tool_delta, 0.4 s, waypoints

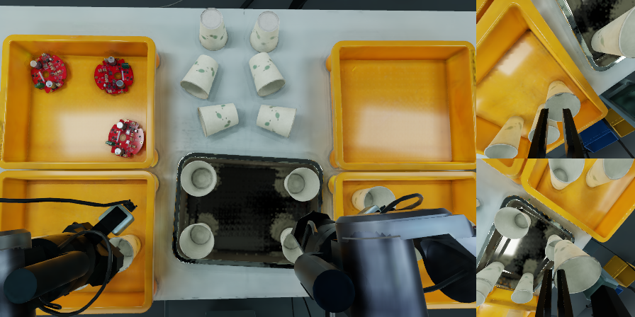R 155 505 -122, 6 99 -12, 52 -14 -84, 4. L -242 575 -139, 7 99 -7, 76 -10 -65, 17. Camera 691, 3 100 7, 100 -3 0

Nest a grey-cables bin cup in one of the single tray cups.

R490489504499500498498 L492490500498500504501
